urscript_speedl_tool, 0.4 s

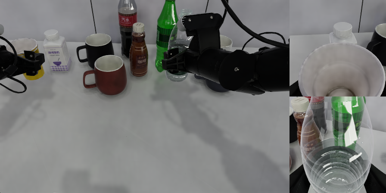R 90 264 425, -30 39 87, 94 0 33, 60. L -290 278 423, 10 38 92, 99 0 -10, 65. Camera 398, 1 70 72, 100 -2 0

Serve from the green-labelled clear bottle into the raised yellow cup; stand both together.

speedl(in_tool([-0.001, -0.001, 0.001, -0.01, 0.00, 0.00]), a=5) # right
rq_move(119) # right
speedl(in_tool([0.000, 0.000, 0.000, 0.00, 0.00, 0.00]), a=5) # left
rq_move(105) # left
